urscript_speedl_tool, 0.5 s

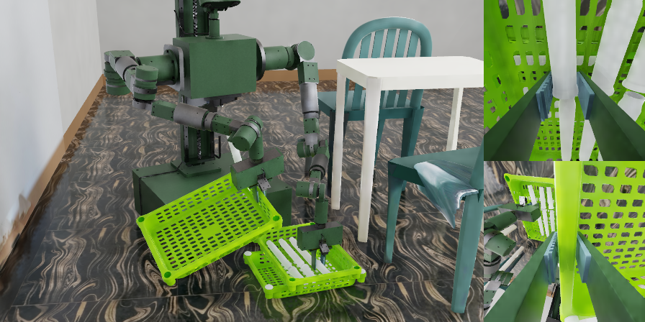R 55 693 1581, 8 92 38, -90 23 -37, 19. L 270 1023 1731, 0 100 0, -95 0 -33, 28. Camera 1111, 0 34 94, 100 0 0

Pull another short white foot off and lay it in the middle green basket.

speedl(in_tool([0.061, 0.008, -0.035, -0.01, 0.04, 0.38]), a=5) # right
rq_move(255) # right
speedl(in_tool([0.000, 0.000, 0.000, 0.00, 0.00, 0.00]), a=5) # left
rq_move(255) # left
